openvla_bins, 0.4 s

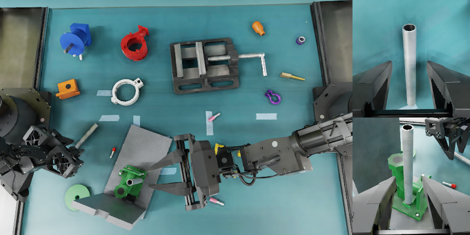R -51 130 516, -95 22 22, -17 -96 22, 28. L -281 83 662, 18 2 98, -77 -62 16, 37. Camera 673, -2 -23 -97

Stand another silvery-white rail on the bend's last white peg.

128 128 128 128 128 128 94 128 128 128 128 128 128 103
